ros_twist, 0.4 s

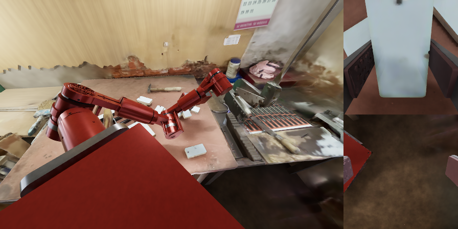R 369 -404 144, 22 4 -97, 61 -79 10, 94. L 504 335 59, -3 37 -93, 93 -34 -17, 49. Base. Head 46 47. Camera 95 42 559, 48 48 -74, 71 -70 1

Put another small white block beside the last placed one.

right_twist: {linear: {x: 0.000, y: 0.000, z: 0.000}, angular: {x: 0.00, y: 0.00, z: 0.00}}
right_gripper: {position: 0.094}
left_twist: {linear: {x: 0.001, y: -0.010, z: 0.039}, angular: {x: -0.01, y: 0.00, z: -0.01}}
left_gripper: {position: 0.007}
cmd_vel: {linear: {x: 0.000, y: 0.000}, angular: {z: 0.000}}
head: {pan: 0.00, tilt: 0.00}
